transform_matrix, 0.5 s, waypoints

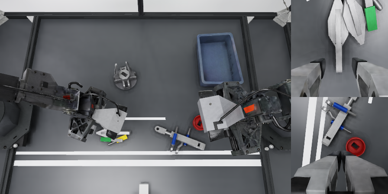R -51 -173 198, -5 31 -95, 99 16 0, 0. L -8 154 53, -2 -1 -100, -94 34 1, 34. Camera -130 -14 704, 29 1 -96, 0 -100 -1
right matrix: -0.155 0.987 -0.050 -0.051 0.937 0.163 0.310 -0.173 0.314 0.001 -0.949 0.198; gripper: 0.000
left matrix: -0.340 -0.940 -0.016 -0.008 -0.940 0.340 -0.015 0.154 0.019 0.010 -1.000 0.053; gripper: 0.034

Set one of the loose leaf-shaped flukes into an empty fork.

right matrix: -0.156 0.987 -0.050 -0.051 0.936 0.164 0.311 -0.173 0.315 0.002 -0.949 0.199
left matrix: -0.334 -0.943 -0.016 -0.007 -0.943 0.334 0.005 0.160 0.000 0.017 -1.000 0.050
